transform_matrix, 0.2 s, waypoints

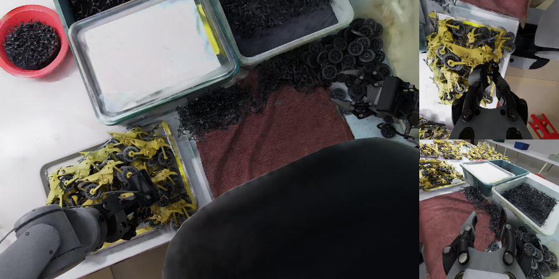R 306 -318 169, 64 74 -18, 76 -63 15, 51. L 218 185 138, 0 -41 -91, -98 -17 8, 6. Camera 194 29 944, 14 -6 -99, -37 -93 0
right matrix: -0.003 0.765 0.644 0.306 0.237 -0.625 0.744 -0.318 0.972 0.155 -0.179 0.169; gripper: 0.051
left matrix: 0.183 -0.983 -0.001 0.218 -0.897 -0.167 -0.410 0.185 0.403 0.076 -0.912 0.138; gripper: 0.006

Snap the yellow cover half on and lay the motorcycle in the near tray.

right matrix: -0.003 0.765 0.644 0.306 0.237 -0.625 0.744 -0.318 0.971 0.155 -0.180 0.169; gripper: 0.052
left matrix: 0.188 -0.982 -0.008 0.219 -0.900 -0.169 -0.402 0.201 0.393 0.083 -0.916 0.127; gripper: 0.000
